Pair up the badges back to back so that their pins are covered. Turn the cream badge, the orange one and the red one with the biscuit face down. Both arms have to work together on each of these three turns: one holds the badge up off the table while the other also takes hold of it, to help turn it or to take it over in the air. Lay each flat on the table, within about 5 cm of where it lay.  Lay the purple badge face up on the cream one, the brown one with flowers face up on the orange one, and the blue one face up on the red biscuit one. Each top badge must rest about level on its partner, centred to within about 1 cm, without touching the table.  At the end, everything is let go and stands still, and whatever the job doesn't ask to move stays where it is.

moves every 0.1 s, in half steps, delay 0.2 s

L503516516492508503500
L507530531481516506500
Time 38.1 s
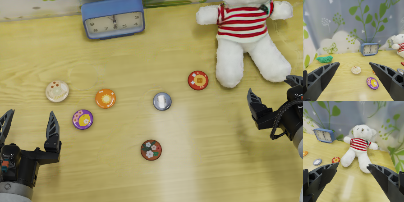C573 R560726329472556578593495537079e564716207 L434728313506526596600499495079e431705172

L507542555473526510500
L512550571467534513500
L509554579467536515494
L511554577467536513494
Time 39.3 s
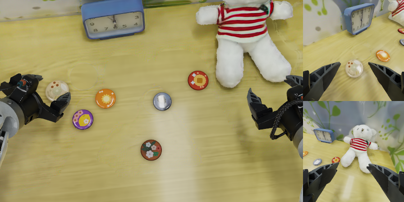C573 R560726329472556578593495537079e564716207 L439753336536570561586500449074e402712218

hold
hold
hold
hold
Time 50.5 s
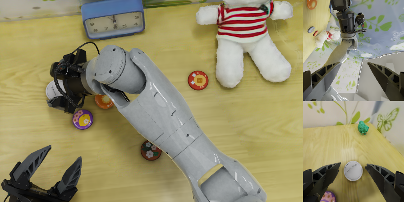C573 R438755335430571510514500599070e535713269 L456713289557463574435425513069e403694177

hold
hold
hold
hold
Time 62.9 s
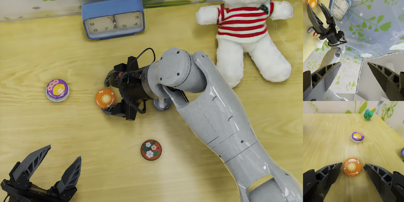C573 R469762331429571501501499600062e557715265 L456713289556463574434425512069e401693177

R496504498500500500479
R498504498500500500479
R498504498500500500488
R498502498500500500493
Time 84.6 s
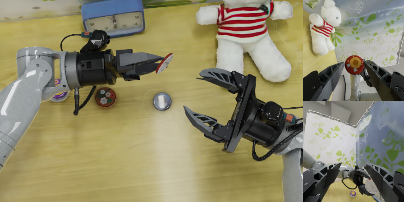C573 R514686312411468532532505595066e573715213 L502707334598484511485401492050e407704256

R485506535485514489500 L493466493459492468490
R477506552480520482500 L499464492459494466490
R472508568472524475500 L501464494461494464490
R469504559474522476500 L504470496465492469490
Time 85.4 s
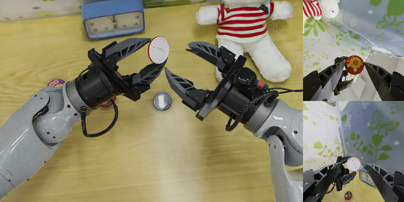C573 R508690329419499558557520580066e574716218 L500693334581455538442426535050e403707246

R494496499
hold
hold
hold
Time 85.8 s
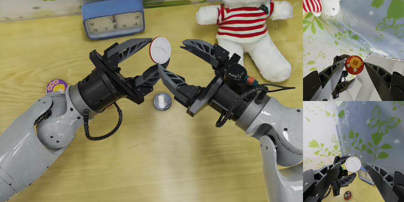C573 R505691331420503560560520578066e573717220 L501692334579454540440430538050e403708245

R487502509
R476506516
R474510518
R476512516
R485510511
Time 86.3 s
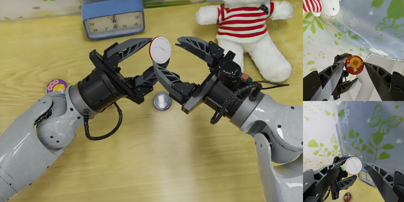C573 R503691332420503560560520578066e572717222 L501692334579454541439430538050e403708245

R489506505
R496502504498500500476
R498502502498500500476
R500502502500500500486
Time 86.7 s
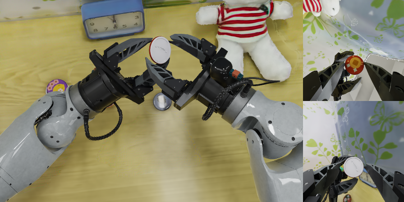C573 R500693334420503560559520578061e571718224 L501692334579454541439430538050e403708245

R500502500500498500492
R500502500500498500493
R500502500500500500493
hold
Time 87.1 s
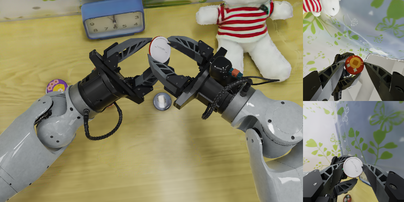C573 R500693334420503560559520578050e570718225 L501692334579454541439430538050e403708245

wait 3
L500500500500500500517
L500500500500500500517
L500500500500500500512
hold
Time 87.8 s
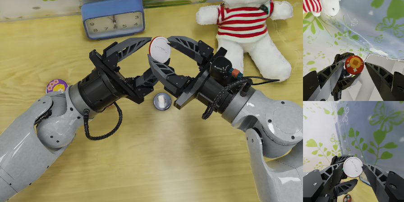C573 R500693334420503560559520578050e571718225 L501692334579454541439430538059e403708245

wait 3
R512500495493506493490 L478518498
R527500488487514487490 L456536496
R543518486482522478490 L435536488
R553546489476526472490 L428520475
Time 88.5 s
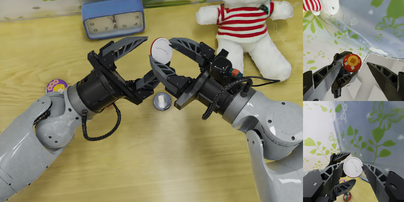C573 R501694334422508562563521575050e571718223 L499693333579453539439430538065e402707244

R555578495475528470490 L429494459
R550598503476528472490 L436478452
R538612503476524476490e510492481 L451478459
R532616505478520478490e509494491 L466486471
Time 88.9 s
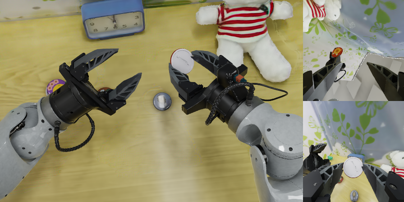C573 R514709333443537574582517555050e571717218 L483695326579454541439430538065e394703236

R526622504478518476490 L483494484
R522622506478520478490 L492498495
R514622505478520480490 L498500498
R512620505478520480490
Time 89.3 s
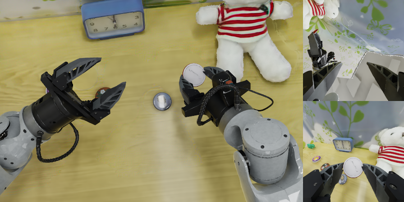C573 R520730335460554574591510541050e570717216 L479693323579454540439430538065e389699232

R504604502482516482490e468514515 Le491488507
R498586502485514487490e472512518 Le489486509
R496562502491508493490
R494546499
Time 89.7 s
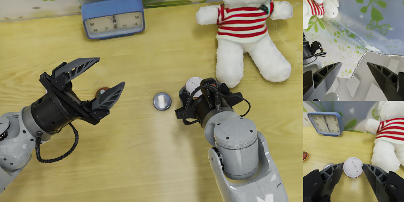C573 R523753335480569570596501527050e564720218 L479693323578453541439430538065e388698232

R500530500
R500522498
R500512500
R500506500e518496506
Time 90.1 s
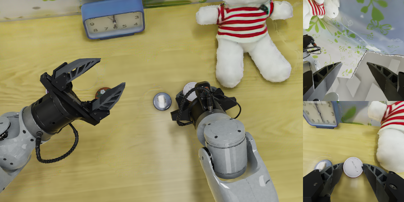C573 R522761336482571569597500525050e562720219 L479693323579453540439430538065e388697233

R502502500500500500514e518496506 Le493488507
R502500500500498498514 Le493488507
R502500500500500500510
hold
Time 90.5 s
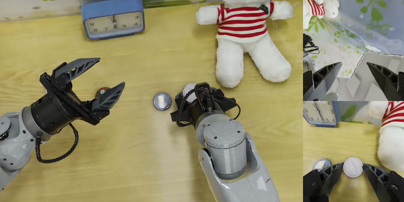C573 R523762335483571568597500525062e564720219 L479693323579453540439430538065e387696234

hold
hold
R500474502
R500448502
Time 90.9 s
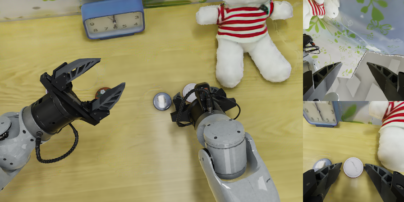C573 R522762335482571568597500525063e564720219 L479693323579453540439430538065e387696234

R498456504
R500482504
hold
hold
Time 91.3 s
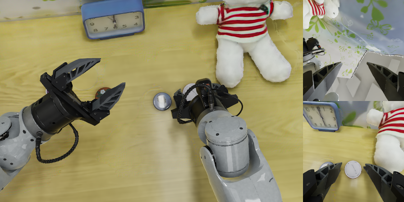C573 R523756336483571568597500525063e563720220 L479693323579453540439430538065e387696234

R474486494500492500500
R449472485500486500500
R422480479502482500500
R410496476502480500500
R426514479500486502500
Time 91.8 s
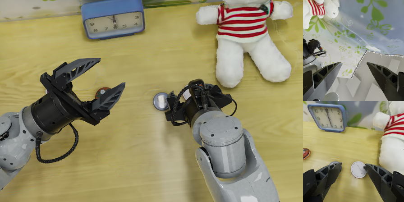C573 R515753333478571567595500532063e563721221 L479693323579453540439430538065e387696234

R455522488
R480516494e505500507
R492506497e511498507
hold
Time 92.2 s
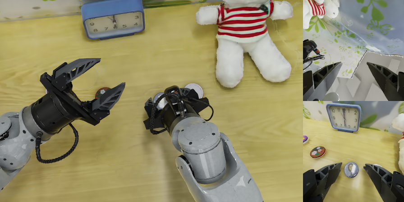C573 R504755330473571566593501537063e561721222 L479693323579453540439430538065e387696234

hold
hold
R498516496500500498496
R499530494
R501532494
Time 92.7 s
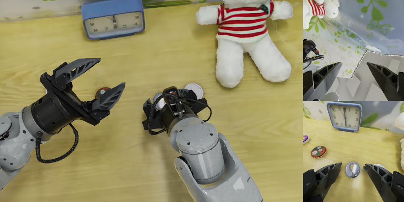C573 R504756330473570566593500537062e562721223 L479693323579453540439430538065e387696234

R502526496
R500516498e518496506
R500510496e519496508
R500502500500498500477
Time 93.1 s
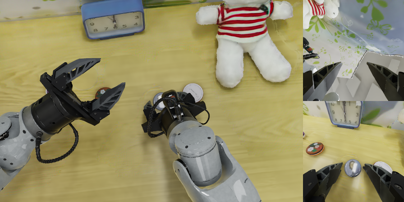C573 R504761330474571566593500537060e564721222 L479693323579453540439430538065e387696234

R500500500500500500477
R500500500500500500488
R500500500500500500493
R498500500500500500492
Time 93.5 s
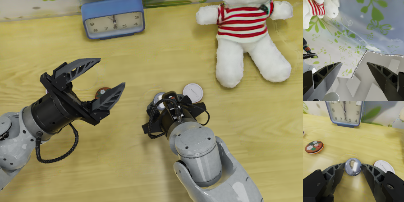C573 R504762330474571566593500537045e565720223 L479693323579453540439430538065e387696234

R500500500500500500492
R500478500
R500456500
R498462504
R500484504
R502496502
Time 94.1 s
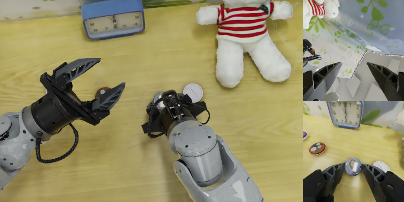C573 R504757329474571565593500537045e565720223 L479693323579453540439430538065e387696234

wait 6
R518488506500508500490
R535474511500514500490
R563472518500522502490
R584476524500528500490
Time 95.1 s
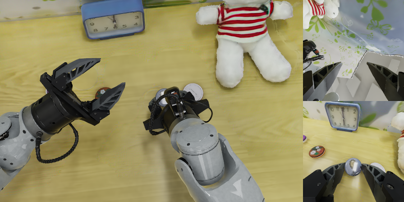C573 R507754331477571567594500533045e563721223 L479693323579453540439430538065e387696234

R576502521500528500490e499498490
R555524515502526502490e501498492
R530542505498514498490
R508546497
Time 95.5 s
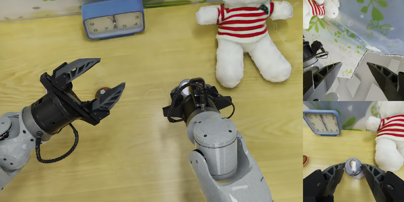C573 R520752335488570570599501516045e561721221 L479693323579453540439430538065e387696234

R498534498
R498526496e524494506
R500514498e527494509
R502508498
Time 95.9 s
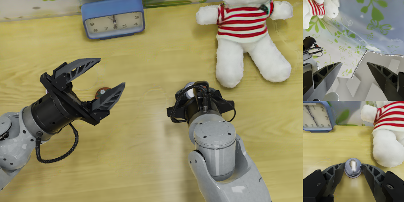C573 R522758335491571570599500512045e562721220 L479693323579453540439430538065e387696234

R500504500500500500514
R500504498500500500514
R498504498500500500510
R498504498
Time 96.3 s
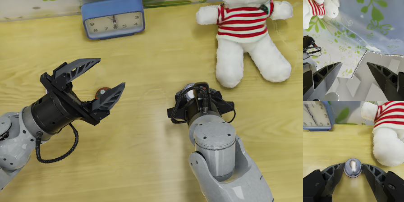C573 R523759335492571570599500512057e565720221 L479693323579453540439430538065e387696234

hold
hold
R500476500
R500448500
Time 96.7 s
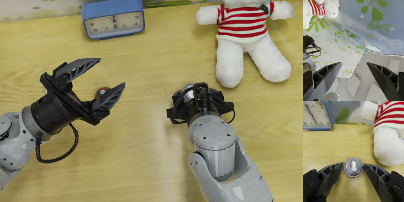C573 R523760335492571570599500512057e565720221 L479693323579453540439430538065e387696234

R500454504e503500508
R499480506e509498509
R502496502
hold
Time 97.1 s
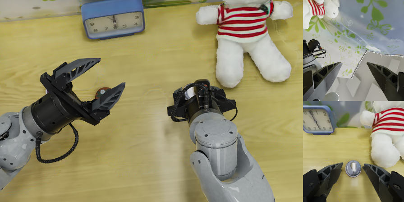C573 R523754335492571570599500512057e565720222 L479693323579453540439430538065e387696234

hold
R500486496
R501474492
R501466488
R501464486e518494504
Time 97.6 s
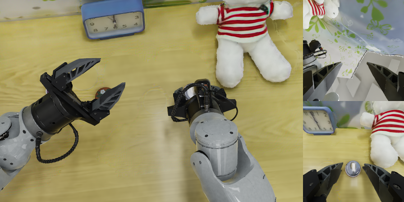C573 R523752334492571570599500512057e565720222 L479693323579453540439430538065e387696234

R501472490e527492509
R501478494
R498488498
R498494500e508498505
